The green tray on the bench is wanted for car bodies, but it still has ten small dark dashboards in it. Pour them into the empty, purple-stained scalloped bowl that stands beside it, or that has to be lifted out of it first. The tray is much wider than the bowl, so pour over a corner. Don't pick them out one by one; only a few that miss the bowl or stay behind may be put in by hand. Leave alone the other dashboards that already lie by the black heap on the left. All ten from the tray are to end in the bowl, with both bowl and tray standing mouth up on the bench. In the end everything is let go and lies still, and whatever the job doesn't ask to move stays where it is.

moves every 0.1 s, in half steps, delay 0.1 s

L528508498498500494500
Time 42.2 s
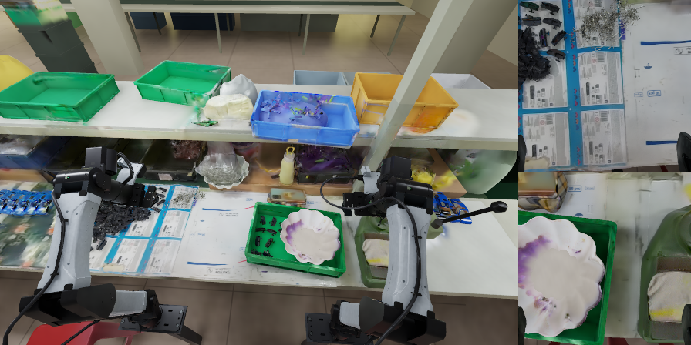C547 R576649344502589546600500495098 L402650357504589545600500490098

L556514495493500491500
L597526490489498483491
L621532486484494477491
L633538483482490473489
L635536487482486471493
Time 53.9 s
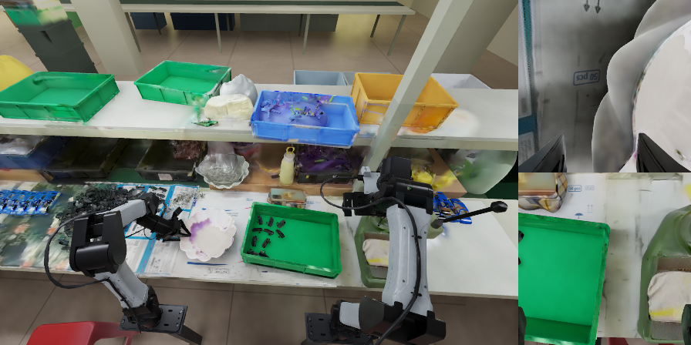C547 R576649344502589546600500495098 L423714354559581499581441508047

L508486505505500494500
L508486503503500494500
L506488503503500494500
L504490504
L502492502
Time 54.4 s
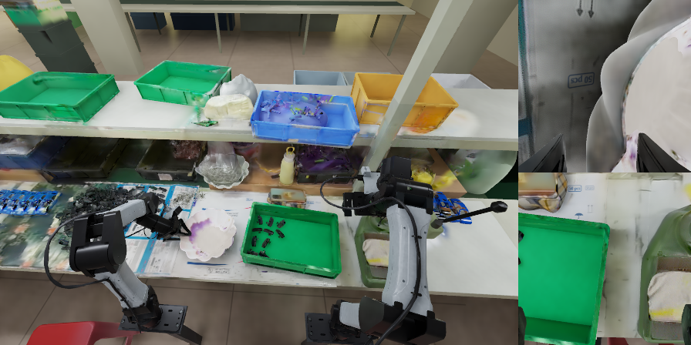C547 R576649344502589546600500495098 L424713354561579500579439508047

L502494500
L500494500
L500496500
hold
hold
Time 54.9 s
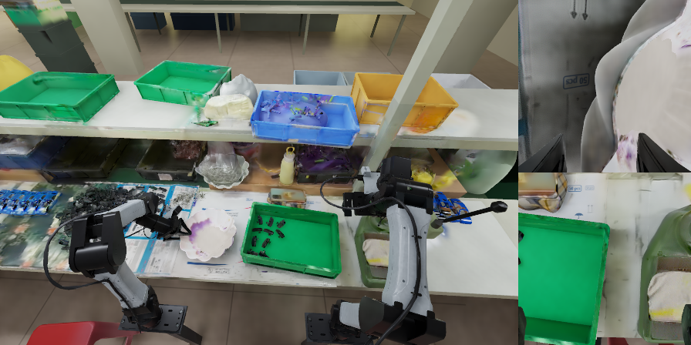C547 R576649344502589546600500495098 L424713355562579501578438507047

R498520498496502502490 L486476499
R496540498490506505490 L472450498
R492570497485510507478 L450412502
R490586495481514508482 L436390503508502503500
R489596491477516510475 L424382504515502511500
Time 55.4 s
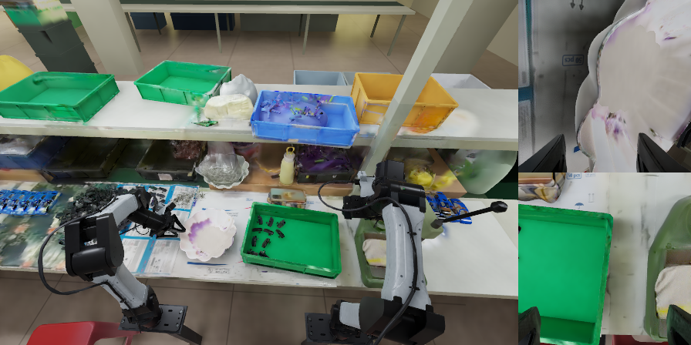C547 R575660344499592538600504493072 L418699353563577499577437512047

R491596491477518510482 L418386503518500521500
R493596493481518508479 L411396495521494536500
R494602495482516506487 L407404492524488548500
R498604494486512503494 L408414486523482556500
R499606494490508501500 L410422482519478559500
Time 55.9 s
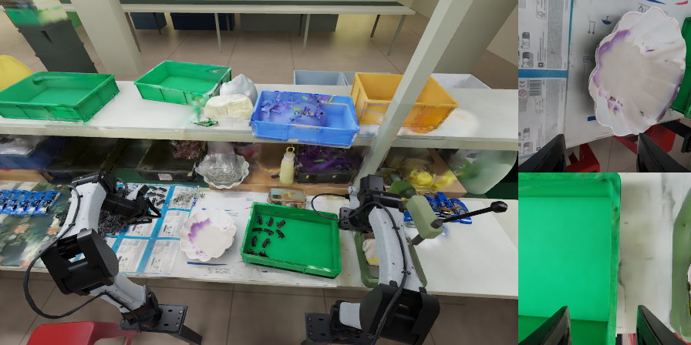C547 R573680343496596527598509483042 L401673354546587519587452507047

R501586494494504501500 L410430480515472559500
R499566492 L408432480515468557500
R502534496 L406430480515466557500
R502516496 L402426482517464559500
R502504500 L416440485512468549500
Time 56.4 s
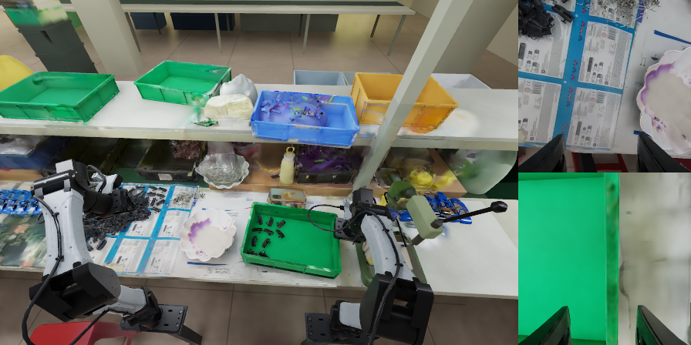C547 R572693342496597524598509482042 L385656352508591541597484517047

R502504500 L431456486507472540500
R502504500 L451482492500480524500
R502504500 L466498497497486514500
L476504500495490508500
L480504502497492506500
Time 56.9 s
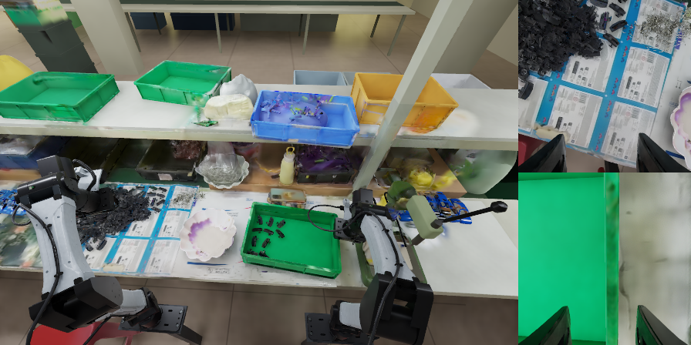C547 R572693342496597524598509481042 L379650350491589545597497524047

L482504504497492506500
L484506503496492504500
L486506503496494502500
L492506503
L494506504
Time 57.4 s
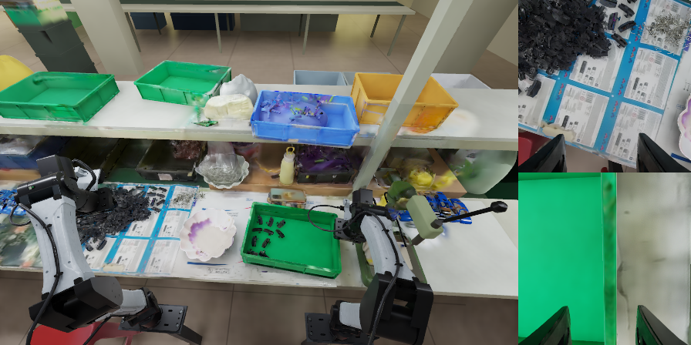C547 R573693342496597524598508481042 L377650349488589544596500527047

L496506504
L498504504
hold
hold
hold
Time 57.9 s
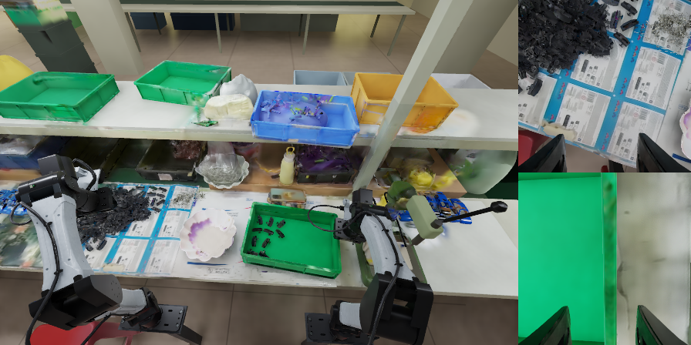C547 R573693342496597524598508481042 L376650350488590543596500528047

hold
R500526500
R500552500
R498576494
R497588492
R497570490494500501500
R499550490494502501500
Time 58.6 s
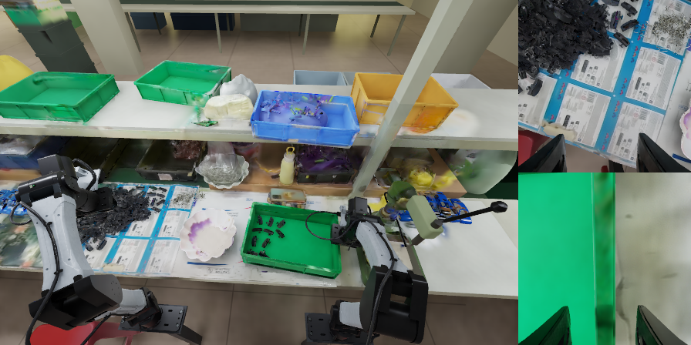C547 R573707342497597525598508481042 L376650350488590543596500528047

R500522496
R500510498
hold
hold
R502502500498500500460
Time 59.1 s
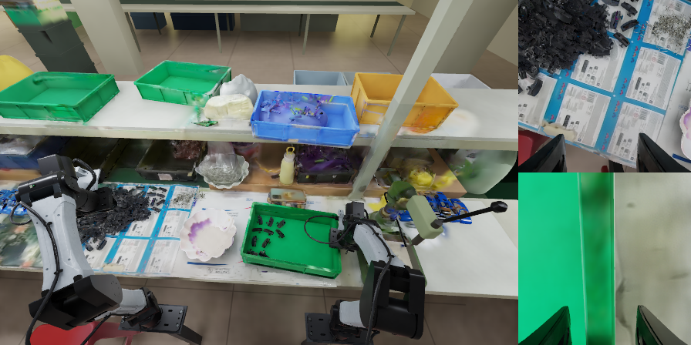C547 R572710341497597525598508481042 L376650350488590543596500528047

R502502500498500500460
R502500500498500500483
R500500500500500502490
R500500500500500502490
R500500500500500502490
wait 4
R496486502
R496470504500498502490
R495436512502496500490
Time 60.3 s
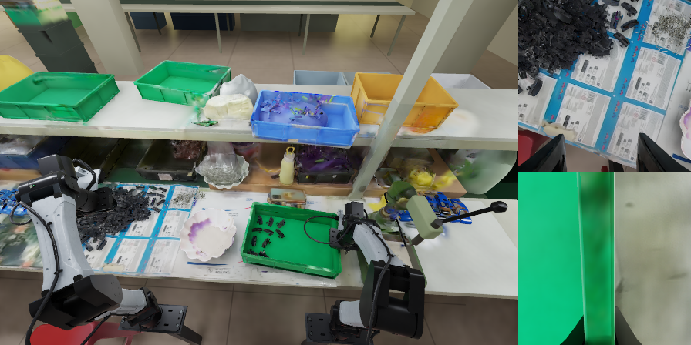C547 R573710341498597523598507481010 L376650350488590543596500528047

R492406523508494497490
R488366547519490492490
R482336568529488489490
R469314583539486489490
R459310584545486488490
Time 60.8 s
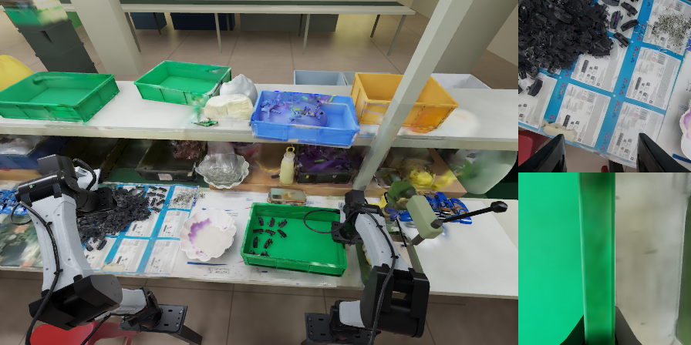C547 R573691343507598519599496486010 L376650350488590543596500528047

R448316575545486488490
R445322567543488486490
R439326565543490486490
R435326564545490486490
R427328560549490486490
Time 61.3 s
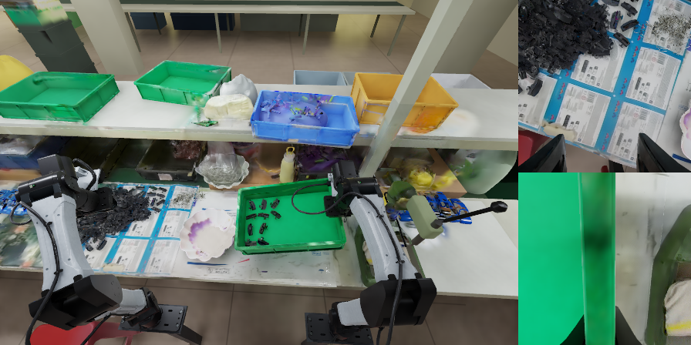C547 R563663355517591538598481499010 L376650350488590543596500528047

R422328555553490487490
R416334549555490487490
R412338546555490489490
R409348540555490489490
R409356536557490491490
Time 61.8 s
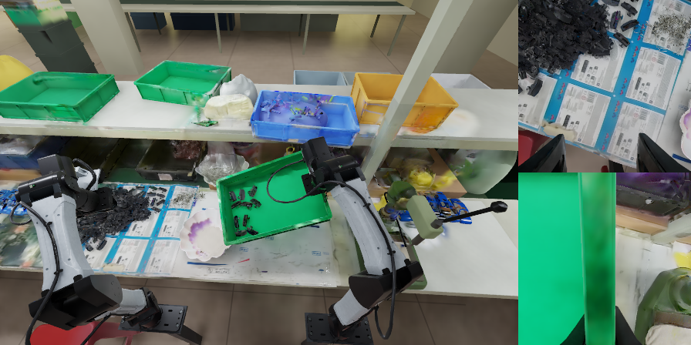C547 R543640366521577561593465511010 L376650350488590543596500528047

R410366530557490491490
R410372528559490489490
R410376528559488491490
R414380523559488491490
R419382517558486493490
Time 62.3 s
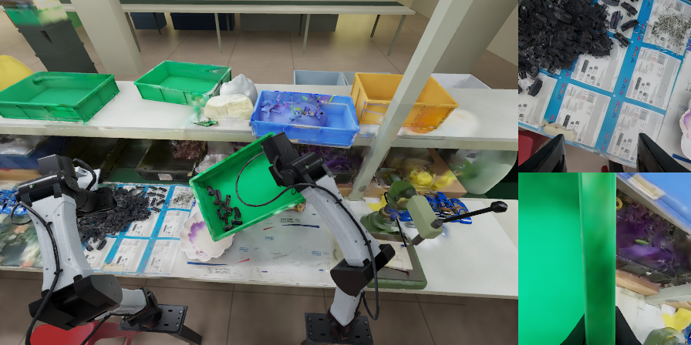C547 R518629375516556581585450518010 L376650350488590543596500528047

R423384513556484493490
R430396506552484494490
R432416502547482490490
R451432494537486491490
R473434484532490493490
